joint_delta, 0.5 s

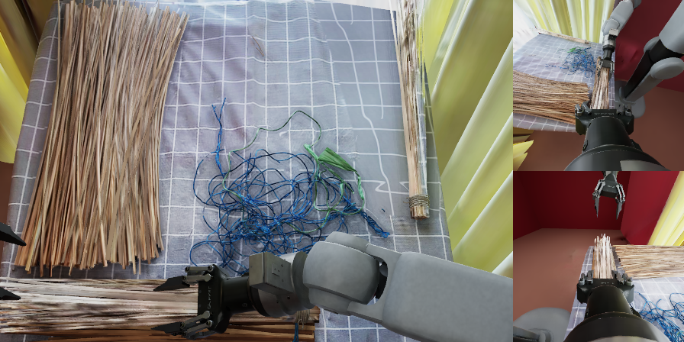R joints -21 65 -57 91 36 -15 -23, 336 209 52, -3 86 -51, 100 3 0, 55. L joints 108 0 -56 -91 -36 6 79, 350 374 180, -4 -58 -81, -98 -13 14, 76. Camera 98 59 995, 44 1 -90, 3 -100 0

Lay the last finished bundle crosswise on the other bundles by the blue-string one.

R497499501502499505502511 L500500500500500500500501
